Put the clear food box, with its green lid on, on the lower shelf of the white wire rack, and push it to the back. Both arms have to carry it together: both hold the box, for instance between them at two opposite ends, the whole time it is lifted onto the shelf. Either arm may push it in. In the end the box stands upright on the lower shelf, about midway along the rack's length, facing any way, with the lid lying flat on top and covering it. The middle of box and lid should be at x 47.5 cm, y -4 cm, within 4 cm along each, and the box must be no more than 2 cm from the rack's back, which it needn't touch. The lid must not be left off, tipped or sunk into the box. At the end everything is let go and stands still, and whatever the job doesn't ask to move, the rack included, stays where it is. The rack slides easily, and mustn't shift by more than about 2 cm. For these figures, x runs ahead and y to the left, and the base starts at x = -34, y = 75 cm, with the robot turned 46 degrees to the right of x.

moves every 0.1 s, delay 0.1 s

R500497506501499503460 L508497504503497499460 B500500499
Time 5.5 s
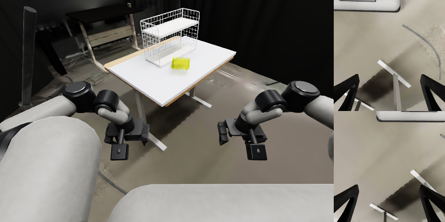C546 R559619321497600500400497500089e619562261 L468619320502600498400502498089e409561260

R503495511501499506460 L514492509507495498460
R504488523502499511460e501489507 L529486516513491496460e500498502
R504484530503498515460e499492511 L539484520516488495460e498460512
R507481537505497517461 L545481524519487495461
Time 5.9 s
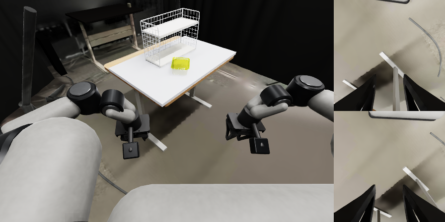C546 R558616326485599502401485496032e619561263 L478617323507599508401508487031e410560261

R505483539505497519476 L541473536524484497477e510449524
R503486539504497520500 L547470541528482495500e516482527
R502487539505497521500 L554472540528482493500e521519529
R502489537505497519500 L552478532523486493500
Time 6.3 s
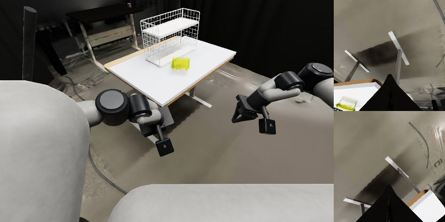C546 R561609341459591506409460489000e615565270 L495611334507592538408520468000e414550269

R500492534504497517500 L546488524518487495500
R499495525503497513500 L533496515512490496500
R500494517502498509500 L522498510508494497500e519509518
R501498508501499504500 L508498507505497499500e508493512
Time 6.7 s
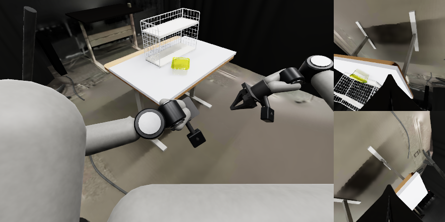C546 R562605353440580508421442483000e609567278 L512607342506581558416536459000e424565278

R501501503 L500496507503499501500
R500504499 L499493507
R500505499 L498497504
R501504499 L498498504
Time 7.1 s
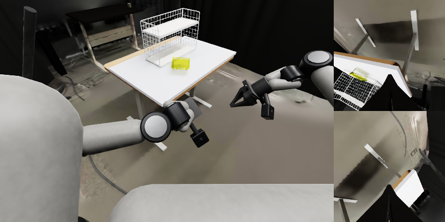C546 R562604354438578509422440481000e609566280 L513607343505580560417536458000e425564281

R501504499 L498498504
R501503500 L498498503
R501502500 L499499502
hold
B503496503
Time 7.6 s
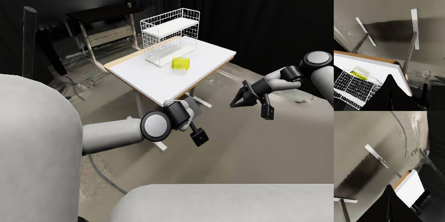C546 R562605355438578509422441482000e609566280 L513606343504579561417536459000e426563281

B506492507
B509488510
B511486510
B512485511
B512485511
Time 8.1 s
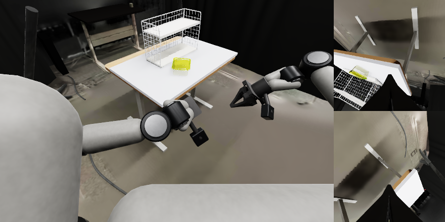C546 R562605355438578509422441482000e608566280 L513606343504579561417536459000e425563281

B513485511
B513484511
B513484511
B512484511
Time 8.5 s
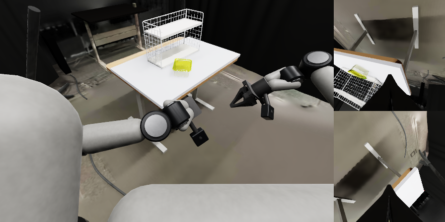C546 R562605355438578509422441482000e608566280 L513606343504579561417536459000e425563281

B512485511
B512485511
B512485511
B512485512
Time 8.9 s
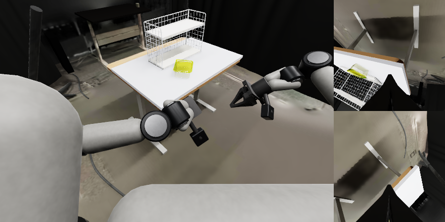C546 R562605354438578509422440482000e608566280 L513606343504579561417536459000e425563281

B512484512
B512484511
B513484511
B513485511
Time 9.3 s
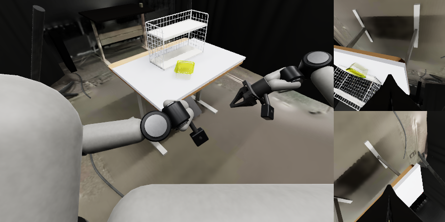C546 R562605354438578509422440482000e608566280 L513606343504579561417536459000e425563281

B513485511
B512485511
B512485511
B512484511
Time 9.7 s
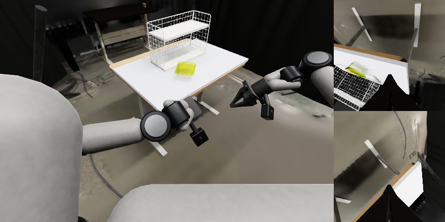C546 R562605354438578509422440482000e608566280 L513606343504579561417536459000e425563281

B512484511
B512484511
B512484511
B512485511
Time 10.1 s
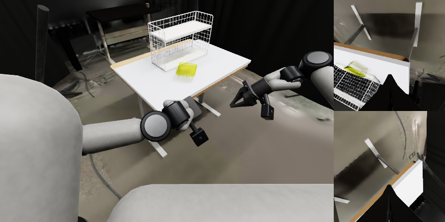C546 R562605354438578509422440482000e608566280 L513606343504579561417536459000e425563281

B512485511
B512485511
B512485512
B512485512
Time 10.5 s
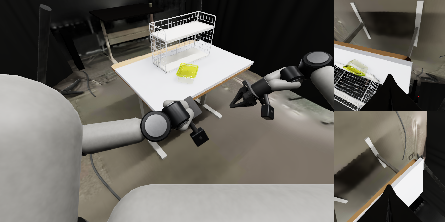C546 R562605354438578509422440482000e608566280 L513606343504579561417536459000e425563281

B512484512
B512484511
B512484511
B513484511
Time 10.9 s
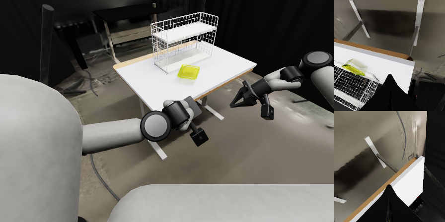C546 R562605354438578509422440482000e608566280 L513606343504579561417536459000e425563281

B513485511
B513485511
B512485511
B512484511
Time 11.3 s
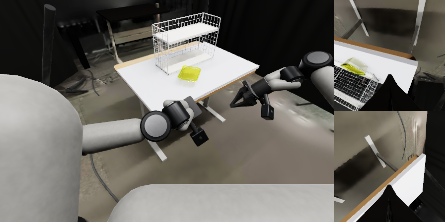C546 R562605354438578509422440482000e608566280 L513606343504579561417536459000e426563281

B512484511
B512484511
B512485512
B512485512
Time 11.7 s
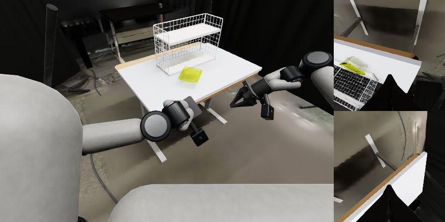C546 R562605354438578509422440482000e608566280 L513606343504579561417536459000e425563281

B512485512
B512484511
B512484511
B512484511
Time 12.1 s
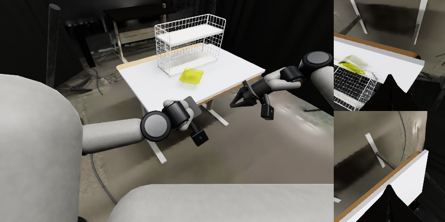C546 R562605354438578509422440482000e608566280 L513606343504579561417536459000e425563281

B512484511
B512485511
B512485511
B512485511
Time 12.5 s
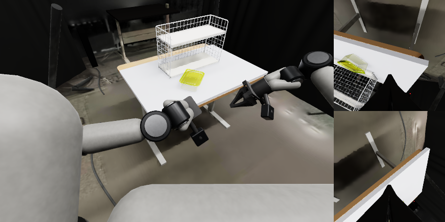C546 R562605354438578509422440482000e608566280 L513606343504579561417536459000e425563281

B512485511
B512484511
B512484511
B512484512
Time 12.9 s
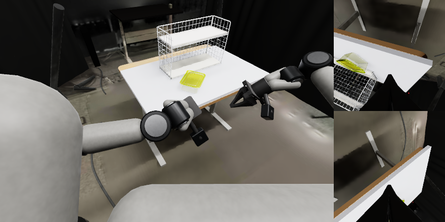C546 R562605354438578509422440482000e608566280 L513606343504579561417536459000e425563281

B512484512
B512485511
B512485511
B512485511
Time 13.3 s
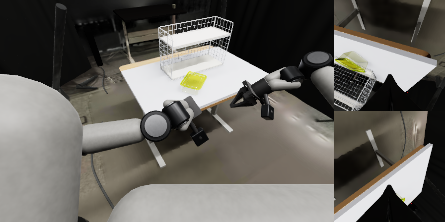C546 R562605354438578509422440482000e608566280 L513606343504579561417536459000e425563281

B511484511
B511484511
B511484511
B512484511
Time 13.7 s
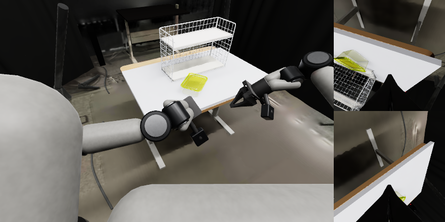C546 R562605354438578509422440482000e608566280 L513606343504579561417536459000e425563281

B512485512
B512485511
B512485511
B512484511
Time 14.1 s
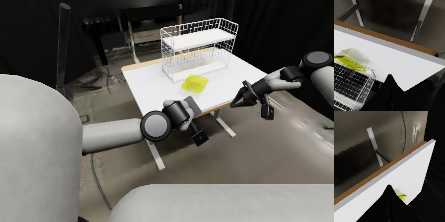C546 R562605354438578509422440482000e608566280 L513606343504579561417536459000e426563281

B512484512
B512484512
B512484511
B512485511
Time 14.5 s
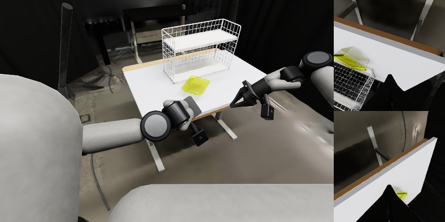C546 R562605354438578509422440482000e608566280 L513606343504579561417536459000e425563281

B512485511
B512485511
B511484511
B511484511
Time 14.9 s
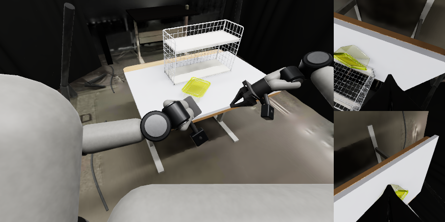C546 R562605354438578509422440482000e608566280 L513606343504579561417536459000e426563281

B511484511
B512484511
B512484512
B512484512
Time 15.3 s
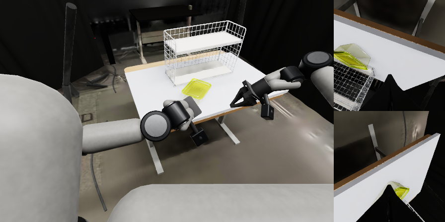C546 R562605354438578509422440482000e608566280 L513606343504579561417536459000e425563281

B512485511
B512485511
B512485511
B512484511
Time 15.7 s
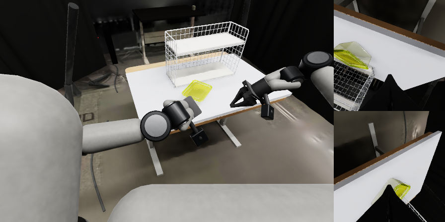C546 R562605354438578509422440482000e608566280 L513606343504579561417536459000e426563281

B511484511
B511484511
B511484511
B512485511
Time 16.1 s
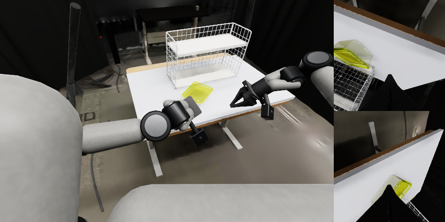C546 R562605354438578509422440482000e608566280 L513606343504579561417536459000e425563281

B512485512
B512485512
B512484512
B511484511
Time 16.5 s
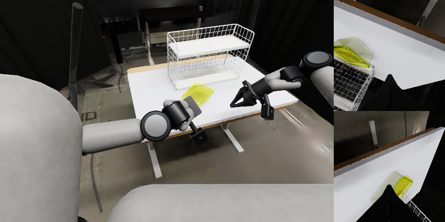C546 R562605354438578509422440482000e608566280 L513606343504579561417536459000e426563281

B511484511
B511484511
B512485511
B512485511
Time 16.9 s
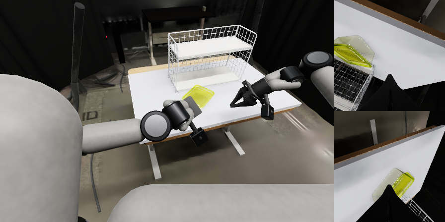C546 R562605354438578509422440482000e608566280 L513606343504579561417536459000e425563281

B512485511
B511484511
B511484511
B511484511
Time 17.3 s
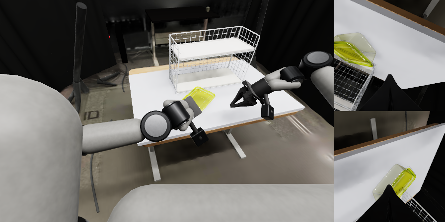C546 R562605354438578509422440482000e608566280 L513606343504579561417536459000e425563281

B512484511
B512485511
B512485511
B511485512
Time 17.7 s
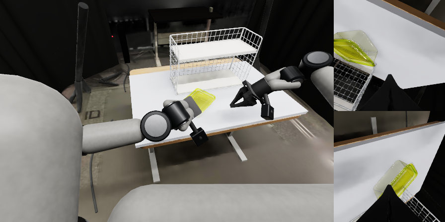C546 R562605354438578509422440482000e608566280 L513606343504579561417536459000e425563281

B511484512
B511484511
B512484511
B512484511
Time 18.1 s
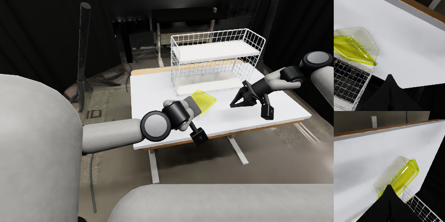C546 R562605354438578509422440482000e608566280 L513606343504579561417536459000e425563281

B512484511
B511484511
B511485511
B511485511
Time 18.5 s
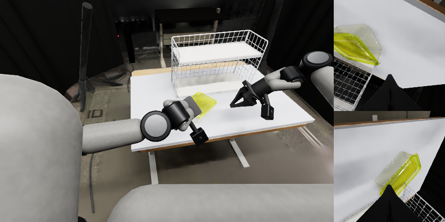C546 R562605354438578509422440482000e608566280 L513606343504579561417536459000e425563281

B511485511
B511484512
B512484512
B512484511
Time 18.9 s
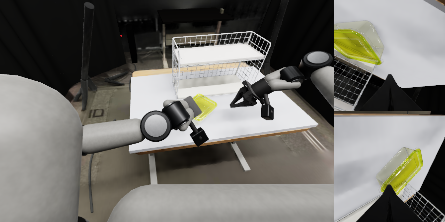C546 R562605354438578509422440482000e608566280 L513606343504579561417536459000e425563281

B512484511
B511484511
B511485511
B511485511
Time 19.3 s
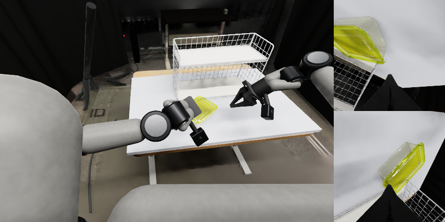C546 R562605354438578509422440482000e608566280 L513606343504579561417536459000e425563281

B511485511
B511484511
B511484511
B511484511
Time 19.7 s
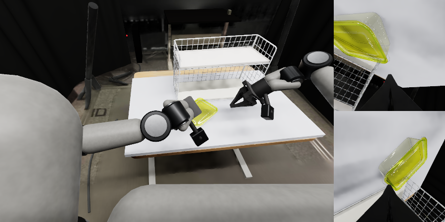C546 R562605354438578509422440482000e608566280 L513606343504579561417536459000e425563281

B512484511
B512485511
B512485512
B511485512
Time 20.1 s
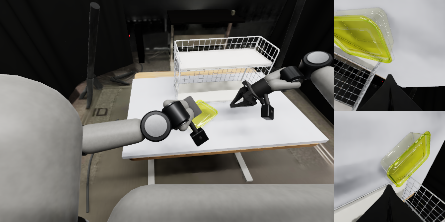C546 R562605354438578509422440482000e608566280 L513606343504579561417536459000e425563281

B511484512
B511484511
B511484511
B508488508
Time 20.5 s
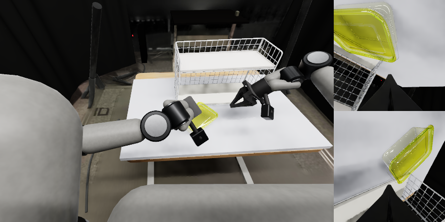C546 R562605354438578509422440482000e608566279 L513606343504579561417536459000e425563281

B505492504
hold
hold
hold
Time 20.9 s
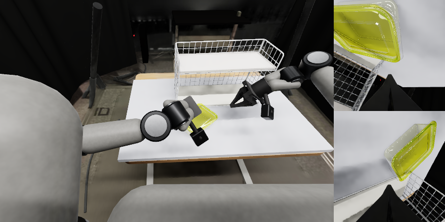C546 R562605354438578509422440482000e608566280 L513606343504579561417536459000e425564281

hold
R496504505 L499503496
R491507509 L499507491
R483513516499501500500 L498513483
R477514523e480505520 L497518478500501500500e495491494
R478519524e476510520 L497523478e496491496
